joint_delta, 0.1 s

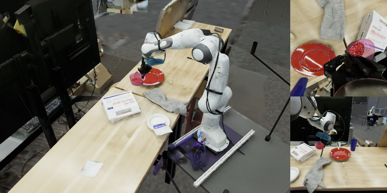R joints 0 5 6 -117 17 124 -4, 568 113 142, 0 25 -97, 0 97 25, 4. Camera -609 1066 1231, 59 -49 -65, -64 -77 0

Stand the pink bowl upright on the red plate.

R478543482545492485466496
